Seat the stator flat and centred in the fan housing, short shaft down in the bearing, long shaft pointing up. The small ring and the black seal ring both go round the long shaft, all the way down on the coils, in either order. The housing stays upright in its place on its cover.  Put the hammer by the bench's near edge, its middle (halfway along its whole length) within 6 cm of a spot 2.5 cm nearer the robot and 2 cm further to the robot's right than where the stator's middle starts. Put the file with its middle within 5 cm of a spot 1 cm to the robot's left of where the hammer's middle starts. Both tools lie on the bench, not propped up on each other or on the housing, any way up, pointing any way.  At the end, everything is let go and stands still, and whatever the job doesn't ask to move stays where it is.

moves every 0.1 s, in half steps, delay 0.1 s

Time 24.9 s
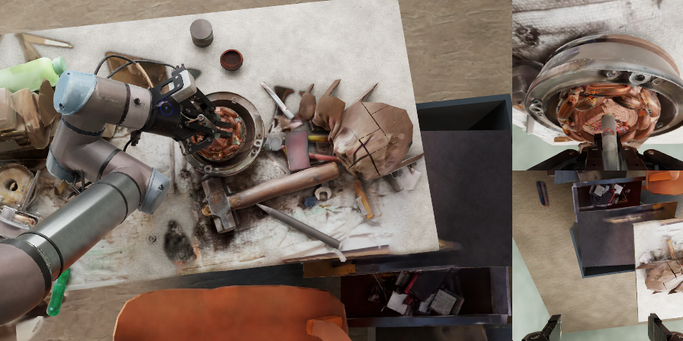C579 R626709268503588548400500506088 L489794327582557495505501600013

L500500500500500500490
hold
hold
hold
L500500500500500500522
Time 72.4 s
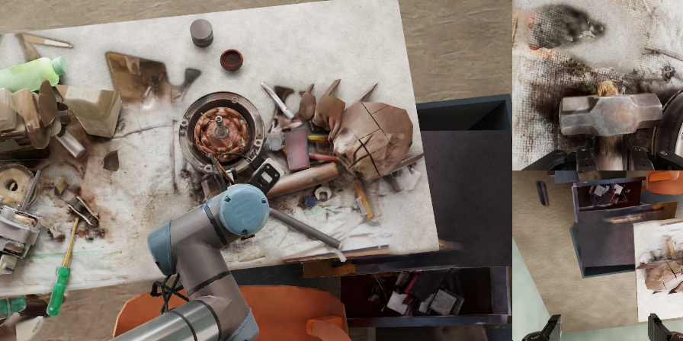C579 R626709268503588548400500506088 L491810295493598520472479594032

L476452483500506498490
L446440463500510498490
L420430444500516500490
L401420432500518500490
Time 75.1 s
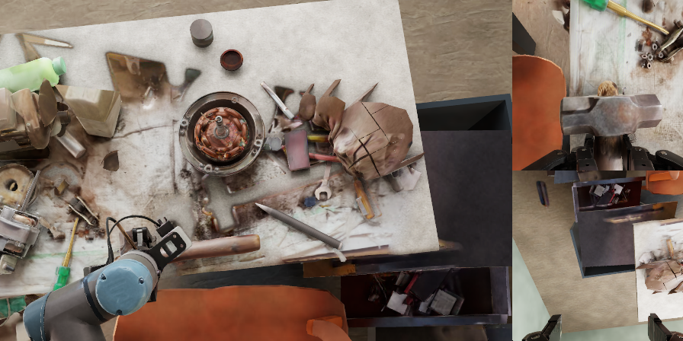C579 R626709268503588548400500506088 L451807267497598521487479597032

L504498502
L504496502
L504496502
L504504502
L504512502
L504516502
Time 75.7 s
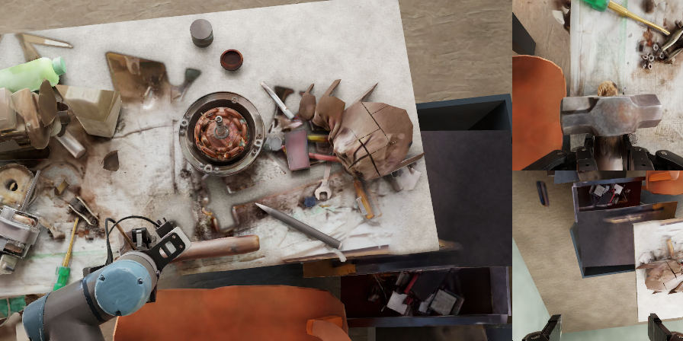C579 R626709268503588548400500506088 L450807267497598521487479597032

L504518502
L500516500
L500514500
L500510500
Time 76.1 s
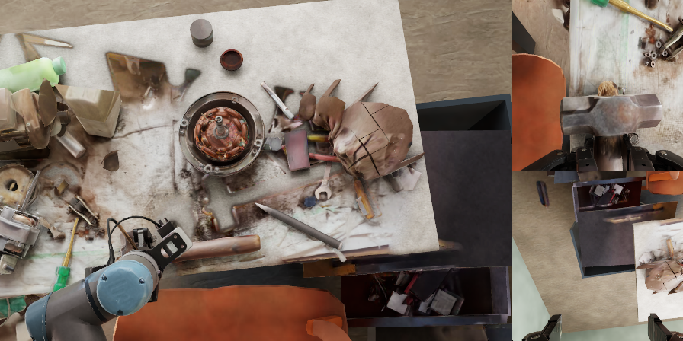C579 R626709268503588548400500506088 L451809267497598521487479597032

L500506500
L500504500500500500514
L502502500500500500510
L502500500500500500510
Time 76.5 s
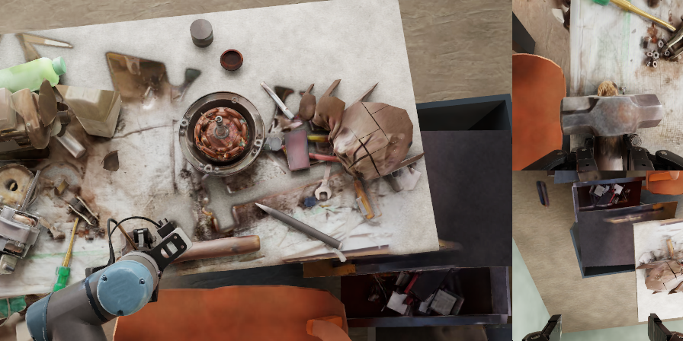C579 R626709268503588548400500506088 L451810267497598521487479597032

L502500502500500500510
L500500502500500500510
hold
hold
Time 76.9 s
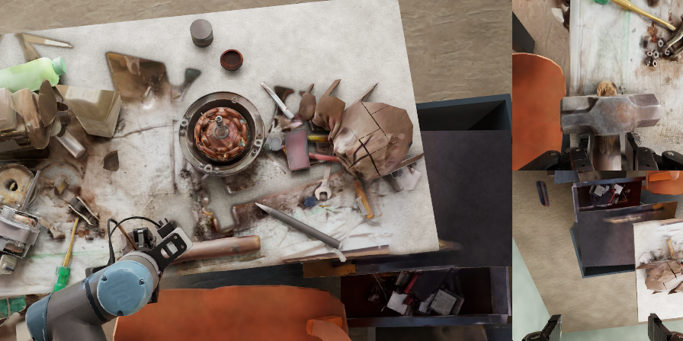C579 R626709268503588548400500506088 L451810267498598521487479597041

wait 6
L503476494
L503450488
L505434491
L505428493
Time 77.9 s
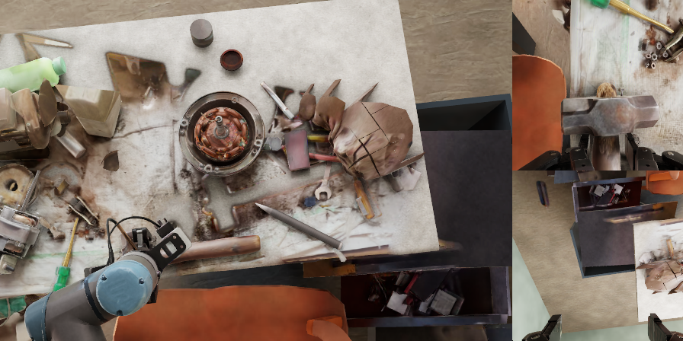C579 R626709268503588548400500506088 L451808267497598521487479597041

L505412495500500500490
L502396496500500500490
L502382498500500500490
L502374500
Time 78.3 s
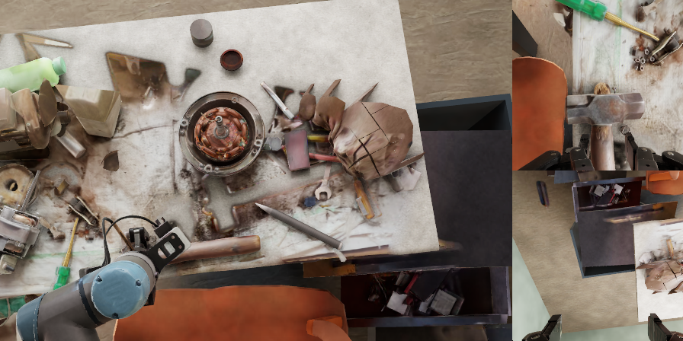C579 R626709268503588548400500506088 L451798266497598521487479597039

L502400500
L502430500
L500458500
L500478500
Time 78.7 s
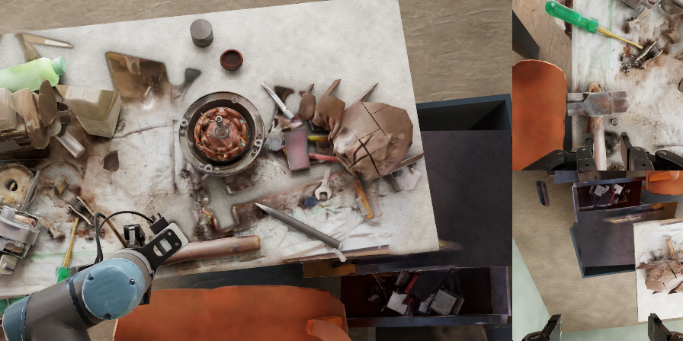C579 R626709268503588548400500506088 L451786266496598521487479597031

L502488500
L502494500
L502496500
hold
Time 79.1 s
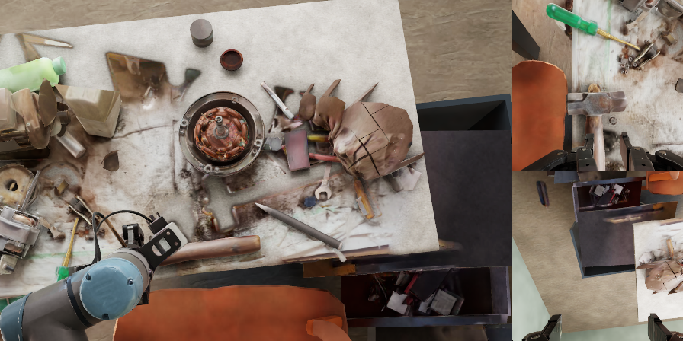C579 R626709268503588548400500506088 L451784266496598521487479597031

hold
L514496504500504498500
L547494512496510500500
L598496524492522501500
L654502539487534505500
L707518553483546506500
L750540565479556506500
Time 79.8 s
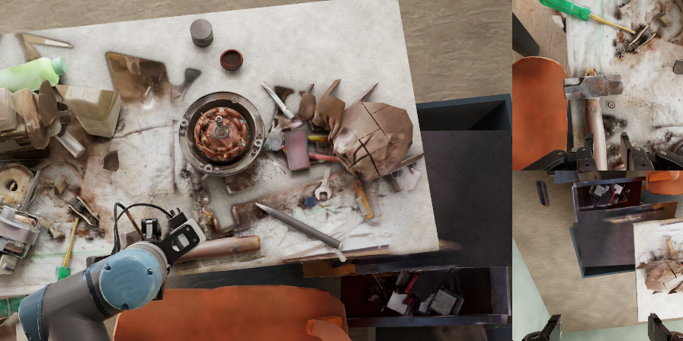C579 R626709268503588548400500506088 L461784268498598518495482598031

L703540551483546504500
L717562554481548504500
L723586555482550502500
L733610556482554502500
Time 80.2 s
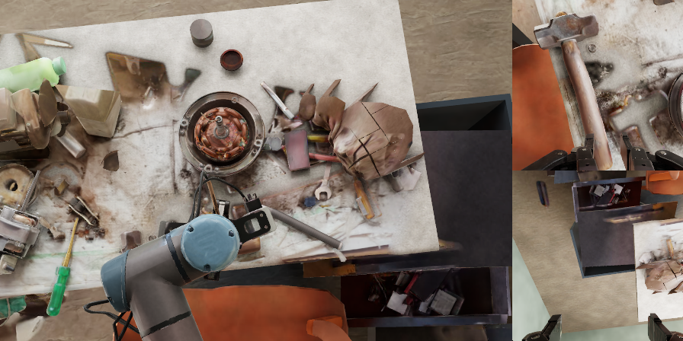C579 R626709268503588548400500506088 L488788275499599511516490598031

L682594542486544500500
L669602539486542500500
L642596529488536501500
L614582524490530499500
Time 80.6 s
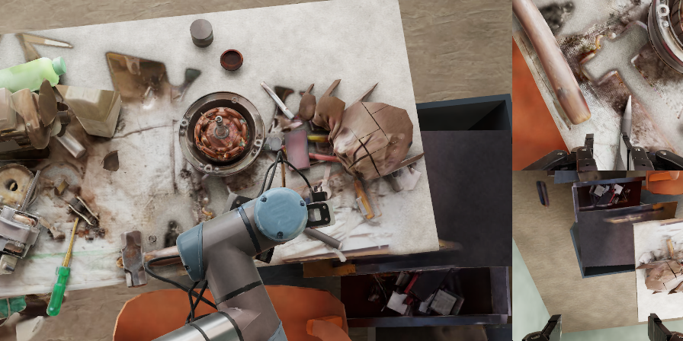C579 R626709268503588548400500506088 L512800281500600504535496594031

L579560516492520499500
L547540510496512500500
L526522505498506500500
L512512501
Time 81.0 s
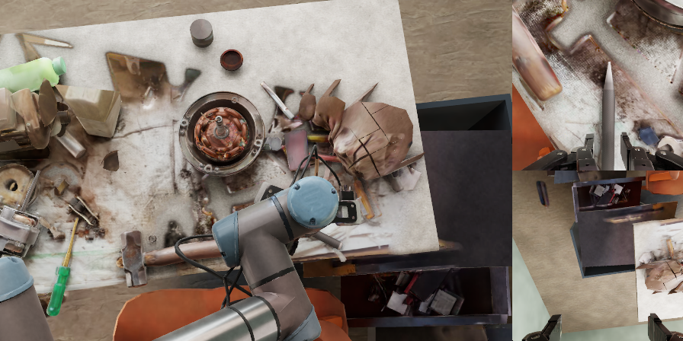C579 R626709268503588548400500506088 L523807283500600501544499590031

L506506501
L504504500
L502504500
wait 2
L502506498
L504510497
L504512497
L504514497
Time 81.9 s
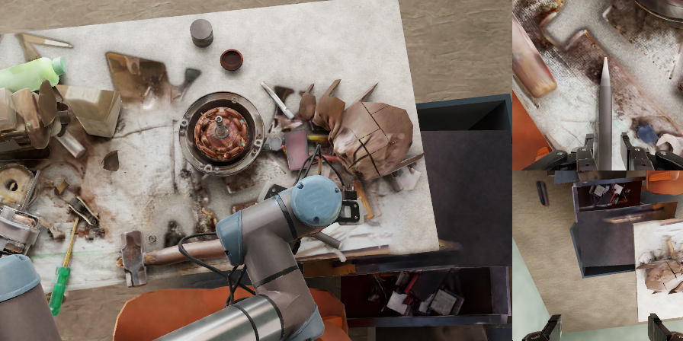C579 R626709268503588548400500506088 L524809284500600500545500589031

L504514497
L502514496
L502514496
L502512496
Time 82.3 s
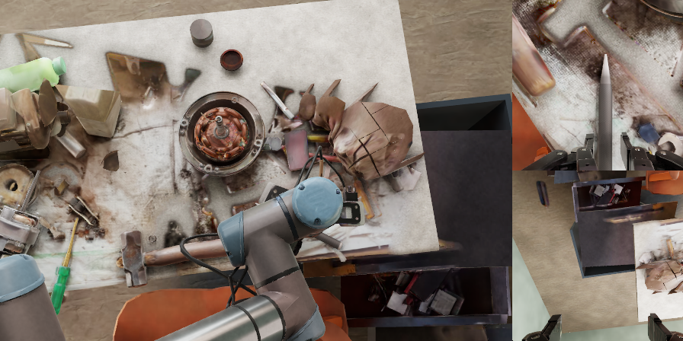C579 R626709268503588548400500506088 L525810283500600500545499589031

L502512496
L500512496
L500510498
L500510498
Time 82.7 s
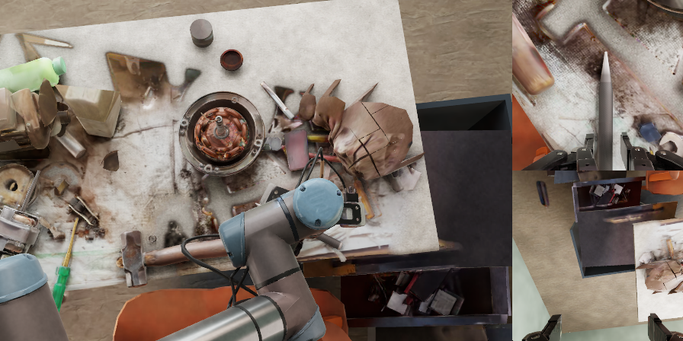C579 R626709268503588548400500506088 L525811283500600500545499589031

L500510498
L498510498
L498512498
L498512498
